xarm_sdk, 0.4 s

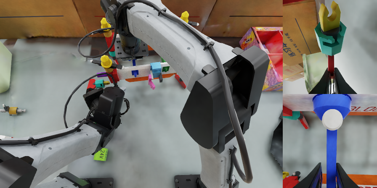R 429 30 145, 32 2 -95, 9 -100 1, 21. L 325 193 79, 76 54 -35, -38 -7 -92, 7. Camera 80 6 553, 43 -1 -90, -3 -100 0
right.set_servo_cartesian([429.4, 30.2, 144.5, 179.2, -18.8, 5.6])
right.set_gripper_position(186)
left.set_servo_cartesian([324.9, 193.0, 78.8, -110.9, 8.8, -57.9])
left.set_gripper_position(63)

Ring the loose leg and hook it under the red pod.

right.set_servo_cartesian([435.9, 28.2, 146.8, 179.5, -19.7, 5.5])
right.set_gripper_position(173)
left.set_servo_cartesian([324.9, 193.2, 78.9, -110.9, 8.8, -57.8])
left.set_gripper_position(0)
